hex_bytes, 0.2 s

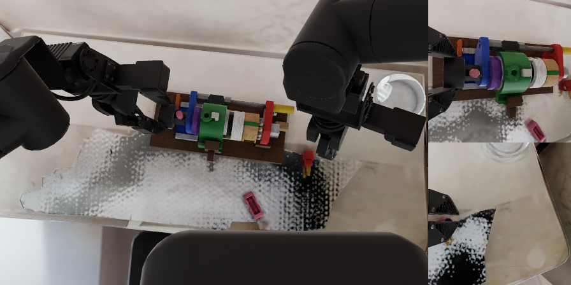R 213 777 149, 24 96 -14, -43 -2 -90, 10. L -99 788 221, 46 88 -6, -13 0 -99, 44. Camera 855, 0 98 21, 100 0 0

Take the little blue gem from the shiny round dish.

7878D87E87B57FA8FCFFF800800800800800800FFF
